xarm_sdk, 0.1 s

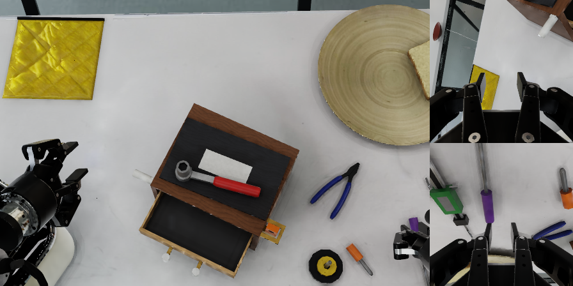R 321 -350 56, 48 8 -87, -11 99 3, 29. L 422 216 202, 69 -34 -64, -72 -20 -66, 45. Camera 101 5 1175, 33 -1 -94, -3 -100 0
right.set_servo_cartesian([321.0, -349.8, 55.7, 177.8, 29.4, -174.7])
right.set_gripper_position(283)
left.set_servo_cartesian([421.9, 215.5, 201.8, -134.1, -22.5, -95.8])
left.set_gripper_position(438)

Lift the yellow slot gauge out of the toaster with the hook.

right.set_servo_cartesian([305.6, -358.7, 57.6, 178.7, 28.3, -173.7])
right.set_gripper_position(292)
left.set_servo_cartesian([421.8, 215.3, 201.8, -134.1, -22.6, -95.8])
left.set_gripper_position(444)
